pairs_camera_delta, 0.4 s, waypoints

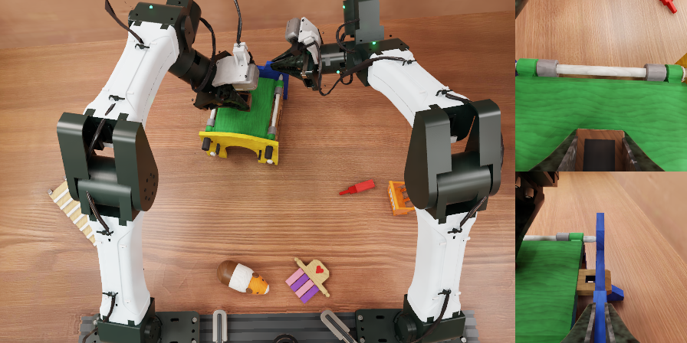R 40 -218 766, -91 -2 41, 16 -94 31, 8. L -27 -141 744, 69 33 64, -16 94 -32, 26. Camera 786, -4 -33 -94

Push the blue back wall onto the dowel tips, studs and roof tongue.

R: position x=-2 y=+11 z=-4 rotation rx=-0.2 ry=+0.0 rz=+0.1 grip=-8 | L: position x=+0 y=+0 z=-1 rotation rx=+0.2 ry=-0.5 rz=-0.5 grip=-26
